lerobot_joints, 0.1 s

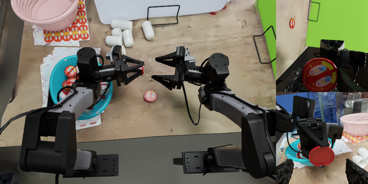R joints 8 88 32 53 -70 6, 307 -27 211, 22 98 -3, 97 -22 -14, 72. L joints -6 91 39 33 72 -80, 320 30 187, 18 -98 -10, 17 -7 98, 48. Camera 14 44 815, 33 0 -94, -3 -100 -1
{"right_j1.pos": 7.9, "right_j2.pos": 87.6, "right_j3.pos": 32.2, "right_j4.pos": 53.1, "right_j5.pos": -69.9, "right_j6.pos": 5.8, "right_grip.pos": 77, "left_j1.pos": -6.3, "left_j2.pos": 91.5, "left_j3.pos": 38.9, "left_j4.pos": 32.7, "left_j5.pos": 71.5, "left_j6.pos": -79.9, "left_grip.pos": 51}

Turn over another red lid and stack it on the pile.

{"right_j1.pos": 3.9, "right_j2.pos": 79.0, "right_j3.pos": 30.9, "right_j4.pos": 32.7, "right_j5.pos": -66.4, "right_j6.pos": 2.8, "right_grip.pos": 77, "left_j1.pos": -5.6, "left_j2.pos": 87.2, "left_j3.pos": 50.1, "left_j4.pos": -10.1, "left_j5.pos": 68.4, "left_j6.pos": -43.0, "left_grip.pos": 40}
